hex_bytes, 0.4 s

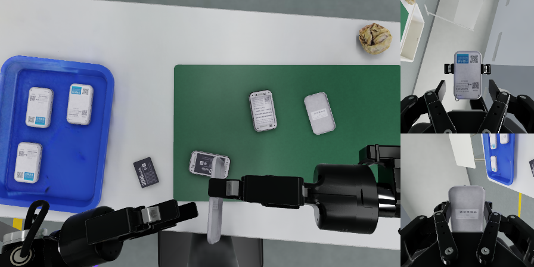R 23 342 -68, -96 28 1, 27 93 -26, 59. L -22 347 -95, 93 -17 33, -26 -93 26, 76. Camera 695, -1 100 1, 100 1 0

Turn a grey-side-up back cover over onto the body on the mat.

80080080080080080065C7D17FC8A97F97FF81C212
